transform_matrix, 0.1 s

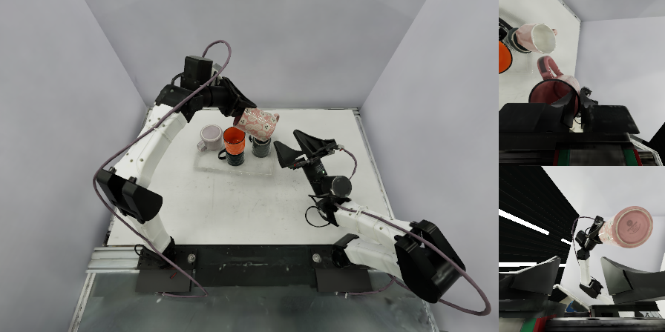R 268 -98 369, 75 45 49, 29 44 -85, 84. L 396 9 375, 50 -72 -48, 13 -48 87, 8. Camera -112 12 858, 51 0 -86, 0 -100 0
right matrix: 0.592 0.293 0.751 0.268 -0.782 0.435 0.446 -0.098 -0.196 -0.851 0.486 0.369; gripper: 0.084
left matrix: 0.855 0.134 0.502 0.396 0.499 -0.481 -0.721 0.009 0.145 0.866 -0.478 0.375; gripper: 0.008

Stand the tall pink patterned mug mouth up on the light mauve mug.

right matrix: 0.594 0.202 0.779 0.262 -0.780 0.381 0.496 -0.098 -0.196 -0.902 0.384 0.328
left matrix: 0.864 0.019 0.504 0.393 0.429 -0.552 -0.715 0.031 0.264 0.834 -0.485 0.396; gripper: 0.000
